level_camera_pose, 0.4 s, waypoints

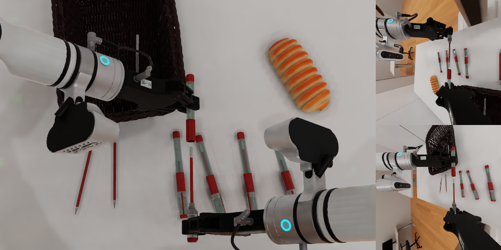R -1 708 64, -71 70 0, 70 71 0, 13. L -9 713 244, 71 70 0, -70 71 -3, 12. Camera 848, -1 96 28, 100 1 0
R500677266429570500570571500013 L498678311571570500430571497012

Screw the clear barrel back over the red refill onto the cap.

R500677266429570501570571500000 L498678309571570500430571498000
